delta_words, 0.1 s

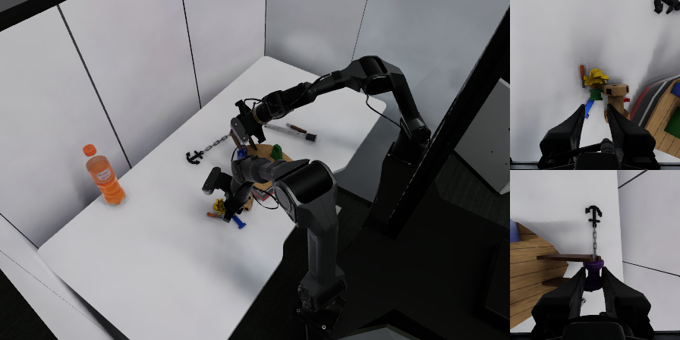R -54 810 814, -52 78 34, -52 -61 60, 24. L -63 876 564, -18 97 15, 37 -8 93, 37. Camera 937, 0 78 62, 100 0 0

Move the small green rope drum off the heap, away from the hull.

R close 11 L left 7 down 26 away 4 tipaway 1 close 1
